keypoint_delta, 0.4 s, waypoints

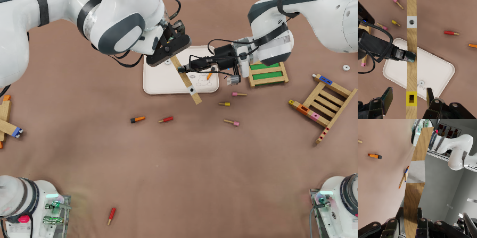R -7 812 476, -97 15 -21, -5 -91 -42, 22. L -51 728 500, 17 97 20, -87 24 -42, 53. Camera 1034, -2 94 35, 100 2 0

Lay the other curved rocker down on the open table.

R500500500499480491501519509 L509544510494501503501498507
